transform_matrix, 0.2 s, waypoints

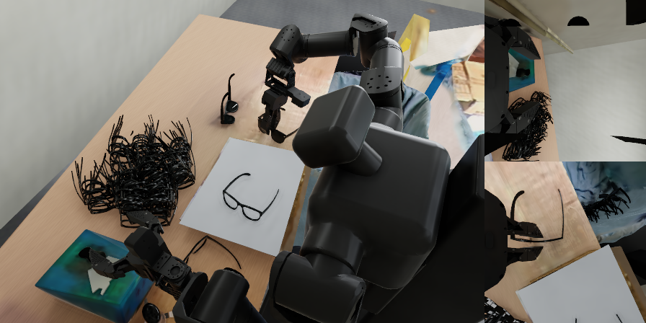R 346 -439 39, 4 10 -99, 33 94 11, 25. L 483 245 260, 96 -11 -25, -12 -99 -2, 108. Camera 27 476 1008, 27 -58 -77, -90 -43 1
right matrix: -0.942 0.333 0.037 0.346 0.336 0.936 0.104 -0.439 0.000 0.111 -0.994 0.039; gripper: 0.025
left matrix: 0.247 -0.124 0.961 0.483 -0.054 -0.992 -0.114 0.245 0.968 -0.023 -0.252 0.260; gripper: 0.108

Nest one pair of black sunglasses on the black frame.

right matrix: -0.942 0.334 0.038 0.346 0.336 0.936 0.102 -0.440 -0.001 0.109 -0.994 0.037
